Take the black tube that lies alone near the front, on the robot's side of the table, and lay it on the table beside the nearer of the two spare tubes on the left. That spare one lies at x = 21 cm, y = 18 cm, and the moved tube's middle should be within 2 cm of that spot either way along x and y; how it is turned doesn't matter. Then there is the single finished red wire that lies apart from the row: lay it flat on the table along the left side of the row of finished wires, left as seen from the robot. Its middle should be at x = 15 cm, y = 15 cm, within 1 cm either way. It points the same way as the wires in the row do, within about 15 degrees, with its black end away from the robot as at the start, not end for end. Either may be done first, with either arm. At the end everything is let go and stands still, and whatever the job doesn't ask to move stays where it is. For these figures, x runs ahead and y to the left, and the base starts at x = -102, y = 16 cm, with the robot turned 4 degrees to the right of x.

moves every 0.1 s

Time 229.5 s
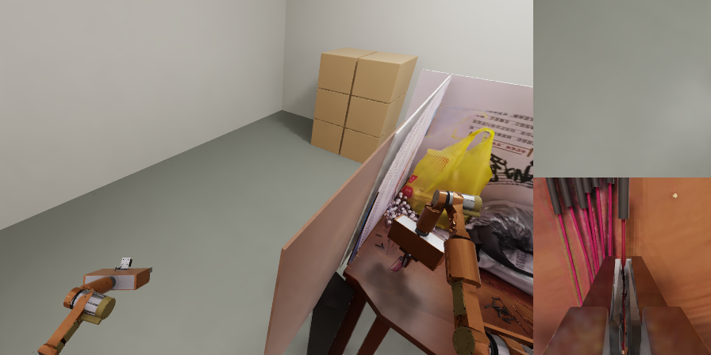C535 R612680384500600501555501416000e601634303 L386695384500568573600498502084e382651246 E500536

R472492525500499500500
R481502517
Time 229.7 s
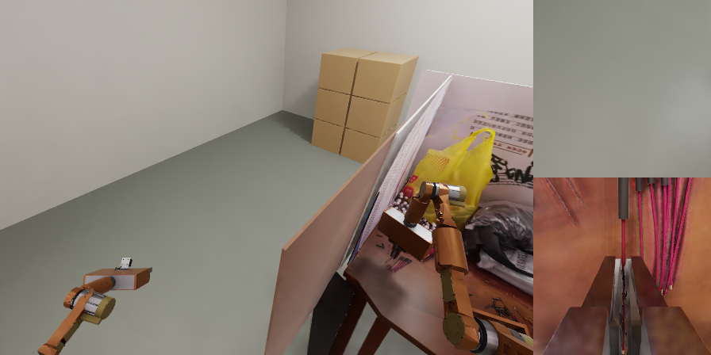C535 R606679389500600501556501417000e598631307 L386695384500568573600498502084e382651246 E500536

R491503507
R498500502
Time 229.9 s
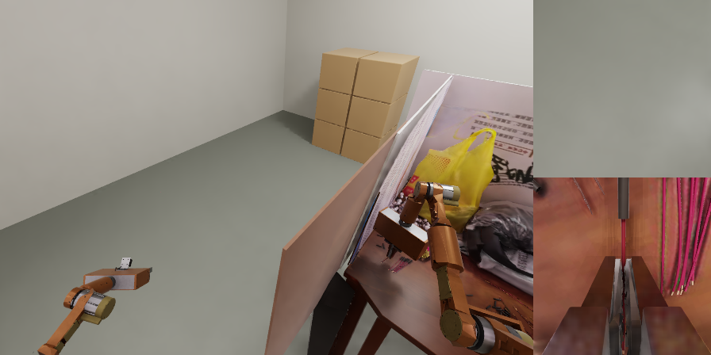C535 R605680390500600501556501417000e597630308 L386695384500568573600498502084e382651246 E500536

hold
hold
R501505499
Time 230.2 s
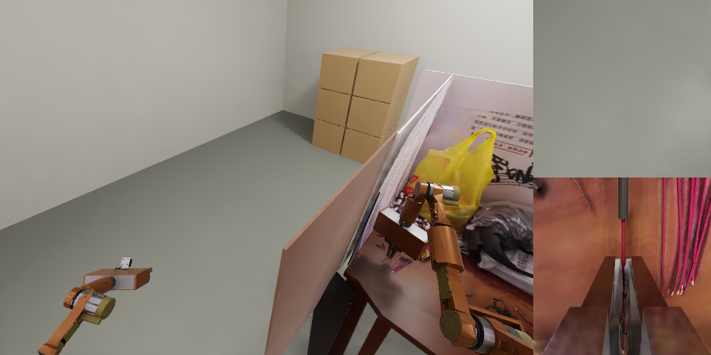C535 R605680390500600501556501417000e597630308 L386695384500568573600498502084e382651246 E500536

R501511499499499501500
R501513500
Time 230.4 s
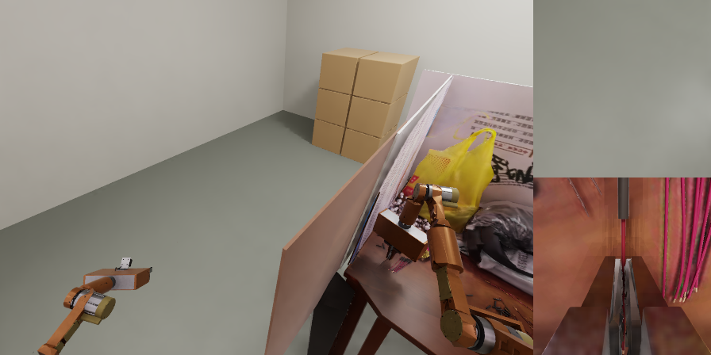C535 R605683390500600500556500417000e598630308 L386695384500568573600498502084e382651246 E500536

R501513500
R500509499
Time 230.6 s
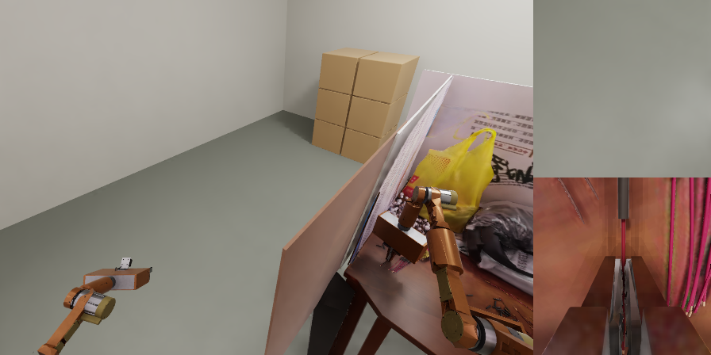C535 R605685390500600500556500417000e598630308 L386695384500568573600498502084e382651246 E500536

R500505499
R500503500
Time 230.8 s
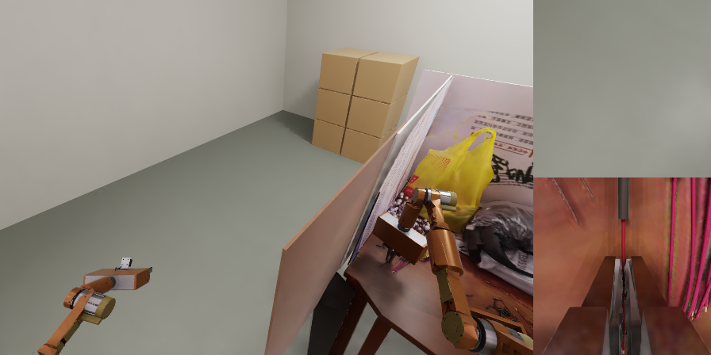C535 R605686390500600500556500417000e598631307 L386695384500568573600498502084e382651246 E500536

hold
hold
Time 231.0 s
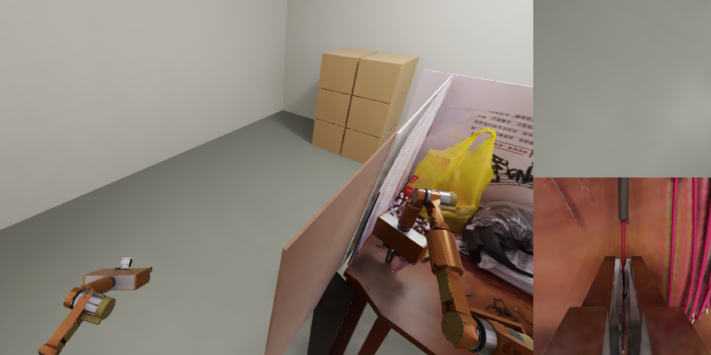C535 R605686390500600500556500417000e598631307 L386695384500568573600498502084e382651246 E500536

hold
R500500500500500500513
R500500500500500500513
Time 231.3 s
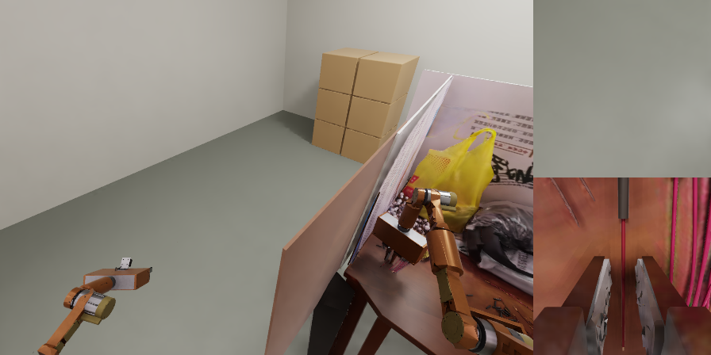C535 R605686390500600500556500417012e598631307 L386695384500568573600498502084e382651246 E500536

hold
hold
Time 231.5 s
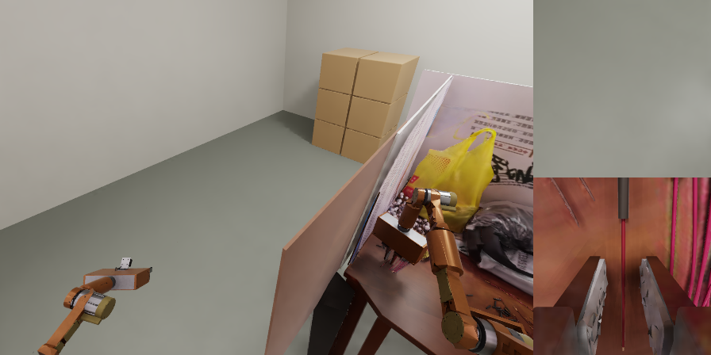C535 R605686390500600500556500417014e598631307 L386695384500568573600498502084e382651246 E500536

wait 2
R500494500
R500487500
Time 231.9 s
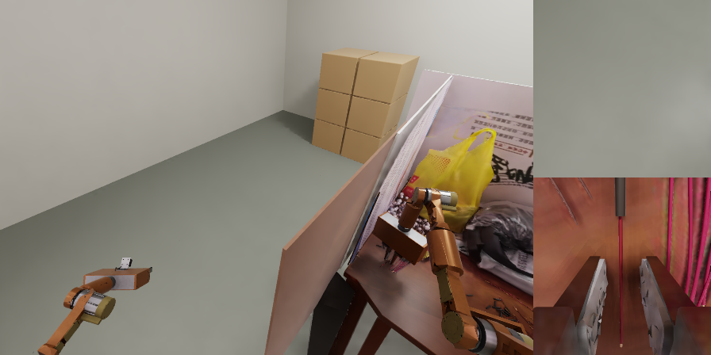C535 R605685389500600500556500417014e598631307 L386695384500568573600498502084e382651246 E500536

R499474498504500494500
R498464497509500488500
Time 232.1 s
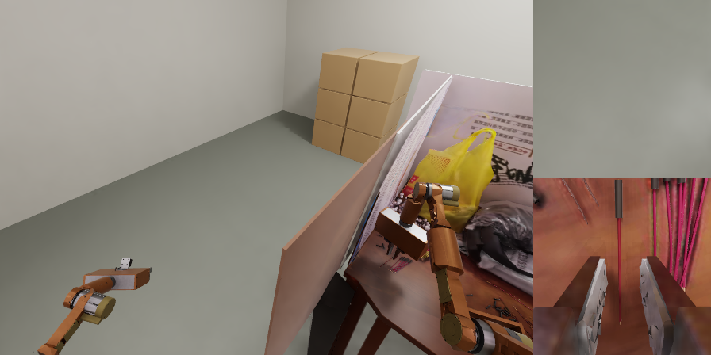C535 R606677390506600505556501417014e596631306 L386695384500568573600498502084e382651246 E500536

R495462496511500485500
R495463493511500483500
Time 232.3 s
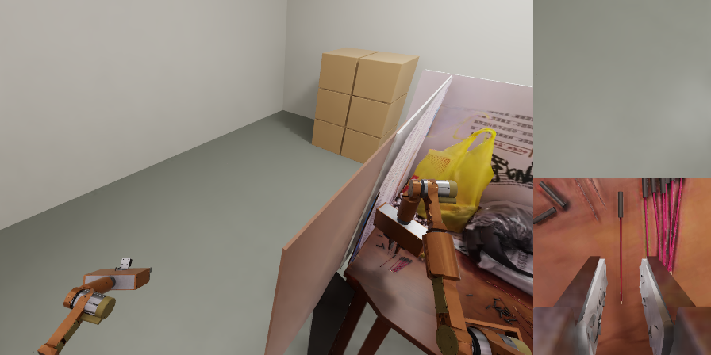C535 R605669388518597514556501417014e593634302 L386695384500568573600498502084e382651246 E500536

R495474494507500489500
R496485495503500495500
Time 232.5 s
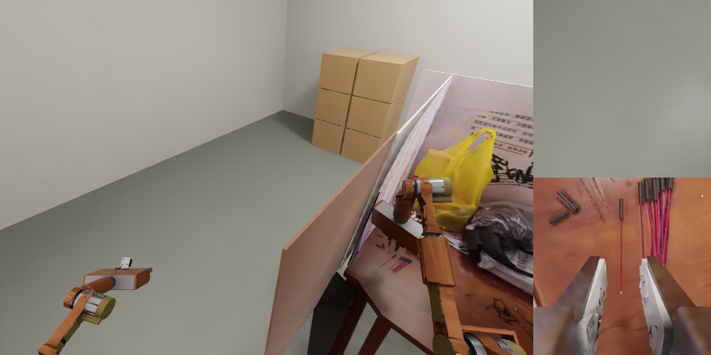C535 R603664387524595518557501418014e592635300 L386695384500568573600498502084e382651246 E500536

R499493498
hold
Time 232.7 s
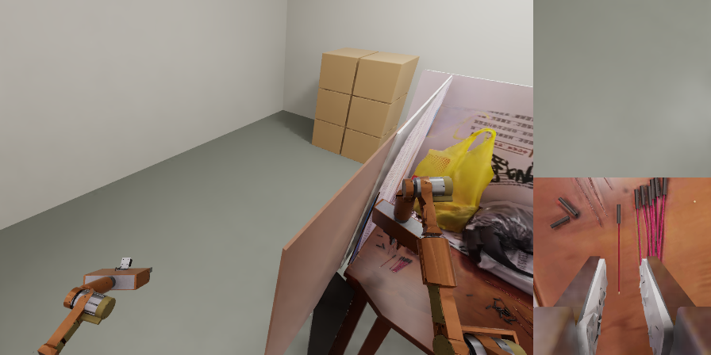C535 R603663387525595519556501417014e592635300 L386695384500568573600498502084e382651246 E500536

hold
hold
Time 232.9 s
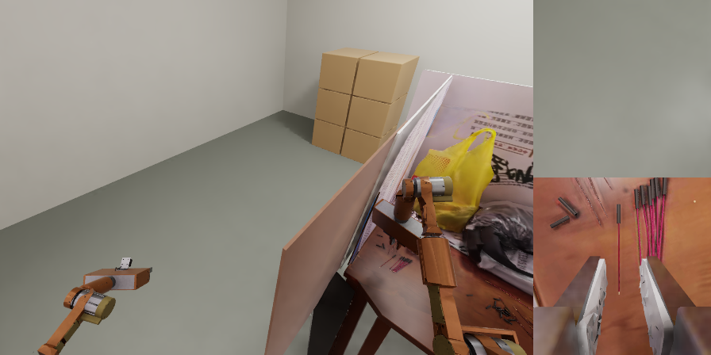C535 R603663387525595519556501417014e592635300 L386695384500568573600498502084e382651246 E500536

hold
hold
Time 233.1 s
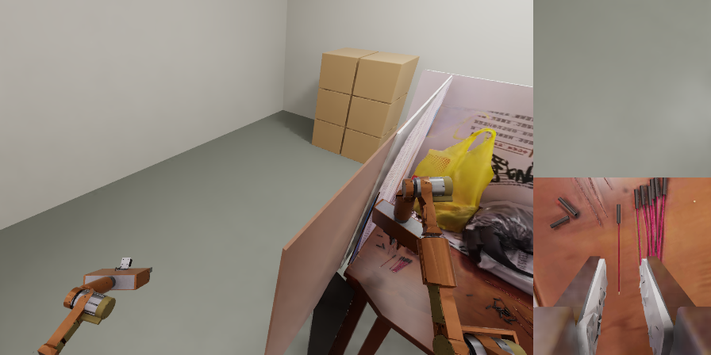C535 R603663387525595519556501417014e592635300 L386695384500568573600498502084e382651246 E500536

hold
hold
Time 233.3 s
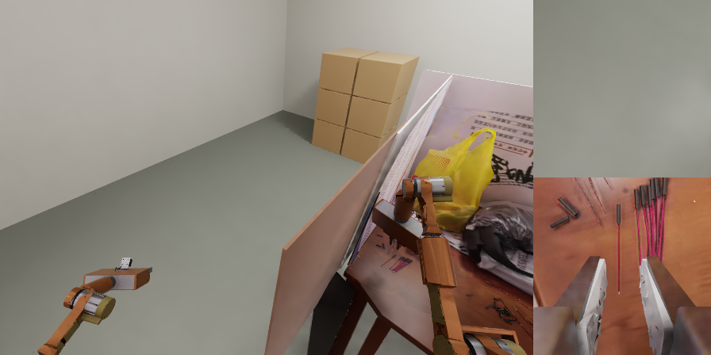C535 R603663387525595519556501417014e592635300 L386695384500568573600498502084e382651246 E500536

hold
hold
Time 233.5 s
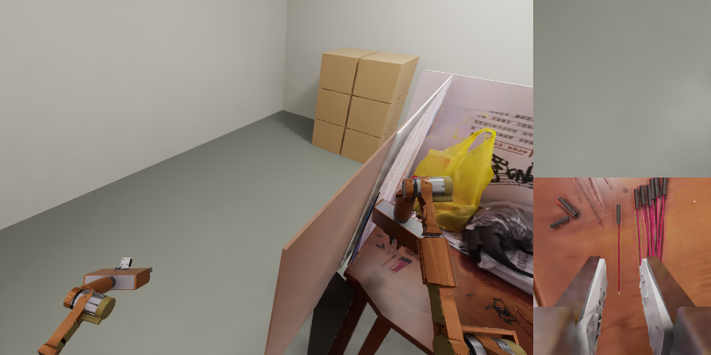C535 R603663387525595519556501417014e592635300 L386695384500568573600498502084e382651246 E500536

hold
hold
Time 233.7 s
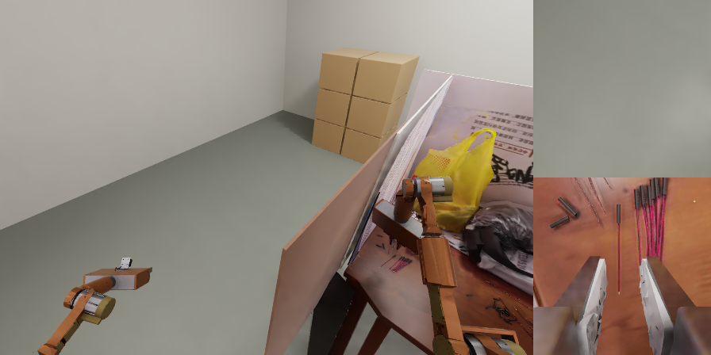C535 R603663387525595519556501417014e592635300 L386695384500568573600498502084e382651246 E500536

hold
hold
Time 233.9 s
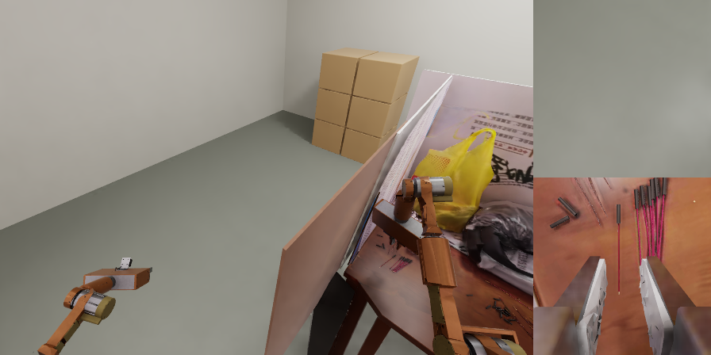C535 R603663387525595519556501417014e592635300 L386695384500568573600498502084e382651246 E500536

done
